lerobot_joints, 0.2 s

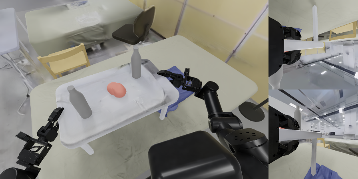R joints -29 -31 -21 -57 -113 73 -8, 596 -319 340, 76 65 -5, -4 -3 -100, 41. L joints -34 35 12 -51 111 72 0, 606 320 339, 74 -67 -5, 3 -4 100, 42. Camera 108 117 999, 55 -28 -79, -45 -89 0
{"right_j1.pos": -28.8, "right_j2.pos": -31.0, "right_j3.pos": -20.9, "right_j4.pos": -56.7, "right_j5.pos": -112.9, "right_j6.pos": 73.1, "right_j7.pos": -7.8, "right_grip.pos": 50, "left_j1.pos": -34.2, "left_j2.pos": 35.3, "left_j3.pos": 12.0, "left_j4.pos": -50.6, "left_j5.pos": 111.1, "left_j6.pos": 72.2, "left_j7.pos": 0.1, "left_grip.pos": 51}

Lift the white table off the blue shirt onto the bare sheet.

{"right_j1.pos": -29.7, "right_j2.pos": -31.2, "right_j3.pos": -21.1, "right_j4.pos": -57.0, "right_j5.pos": -113.6, "right_j6.pos": 73.6, "right_j7.pos": -6.1, "right_grip.pos": 0, "left_j1.pos": -35.2, "left_j2.pos": 35.5, "left_j3.pos": 12.3, "left_j4.pos": -50.6, "left_j5.pos": 111.1, "left_j6.pos": 73.0, "left_j7.pos": -2.4, "left_grip.pos": 0}
